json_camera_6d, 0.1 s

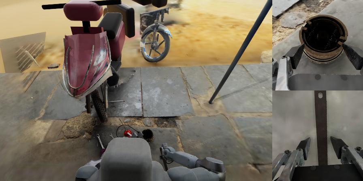R 272 678 1327, 0 57 82, 98 -15 10, 47. L 84 486 1404, 59 8 80, 62 58 -52, 81. Camera 1468, -2 -65 -76
{"right": {"position": [0.272, 0.678, 1.327], "rotation": [-0.177, -0.806, 0.565, 0.984, -0.145, 0.101], "gripper": 0.047}, "left": {"position": [0.084, 0.486, 1.404], "rotation": [0.511, -0.807, -0.296, 0.621, 0.584, -0.523], "gripper": 0.081}}

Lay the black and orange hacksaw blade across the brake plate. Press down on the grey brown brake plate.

{"right": {"position": [0.275, 0.680, 1.329], "rotation": [-0.179, -0.807, 0.563, 0.984, -0.147, 0.101], "gripper": 0.046}, "left": {"position": [0.086, 0.487, 1.406], "rotation": [0.510, -0.807, -0.297, 0.619, 0.584, -0.524], "gripper": 0.080}}
